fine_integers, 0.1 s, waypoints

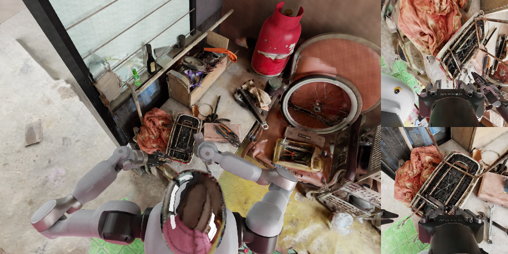R 469 27 130, 45 28 -85, 39 -92 -10, 24. L 385 152 141, 31 -57 -76, 52 -57 64, 38. Camera -88 6 1323, 50 2 -86, 5 -100 1
46945,2673,12975,-27896,-5209,-7625,2378,38548,15185,14098,23025,8155,1465,3808

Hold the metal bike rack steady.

47467,3124,11919,-27923,-5300,-7462,2076,38739,14846,13474,22866,8362,1300,3626
